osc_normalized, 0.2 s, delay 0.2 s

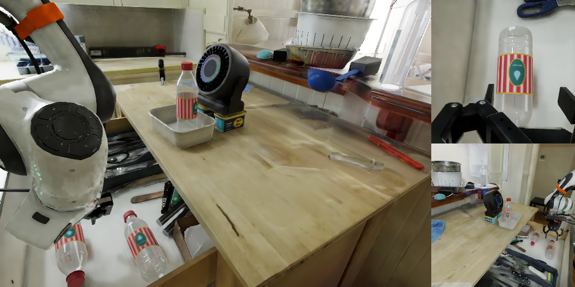R 263 -167 -94, 1 53 -85, 97 -22 -13, 74. Camera 192 -631 312, 65 59 -47, 69 -72 4

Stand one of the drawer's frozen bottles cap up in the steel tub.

[-0.012, 0.026, -0.080, -0.008, 0.004, -0.004, -0.70]
